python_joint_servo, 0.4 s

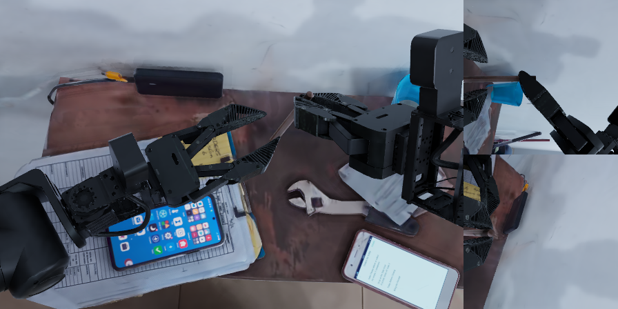R joints -19 -38 19 -126 -95 58 -37, 442 -34 158, 54 59 -60, 48 -80 -37, 9. L joints -29 55 -72 -103 43 -23 -6, 423 7 112, 51 -86 -7, -86 -51 0, 37. Camera 163 39 775, 32 2 -95, 6 -100 0
right.servo_j([-0.329, -0.657, 0.340, -2.200, -1.655, 1.012, -0.643])
right.gripper.move(0.009)
left.servo_j([-0.507, 0.965, -1.264, -1.792, 0.750, -0.409, -0.099])
left.gripper.move(0.037)

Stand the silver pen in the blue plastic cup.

right.servo_j([-0.457, -0.794, 0.240, -2.213, -1.848, 1.115, -0.732])
right.gripper.move(0.000)
left.servo_j([-0.466, 1.119, -1.263, -1.885, 0.774, -0.479, -0.115])
left.gripper.move(0.040)
